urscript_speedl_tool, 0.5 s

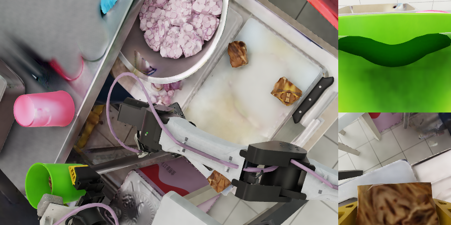R -551 929 -118, -35 90 -25, -52 3 85, 65. L -701 684 -221, -79 16 59, 59 0 81, 88. Camera 960, -53 85 -6, 85 53 0

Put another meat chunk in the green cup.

speedl(in_tool([-0.002, -0.002, -0.005, 0.00, -0.01, 0.00]), a=5) # right
rq_move(202) # right
speedl(in_tool([0.000, 0.000, 0.000, 0.00, 0.00, 0.00]), a=5) # left
rq_move(127) # left
